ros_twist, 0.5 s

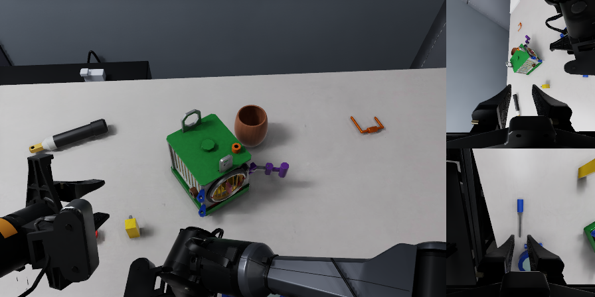R 161 52 63, 3 7 -100, 99 -14 2, 25. L 248 171 257, 67 -47 -57, -65 0 -76, 40. Camera -8 16 719, 59 -4 -81, -6 -100 0

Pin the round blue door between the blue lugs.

right_twist: {linear: {x: 0.001, y: 0.001, z: -0.036}, angular: {x: 0.02, y: 0.00, z: 0.00}}
right_gripper: {position: 0.024}
left_twist: {linear: {x: 0.000, y: 0.000, z: 0.000}, angular: {x: 0.00, y: 0.00, z: 0.00}}
left_gripper: {position: 0.041}
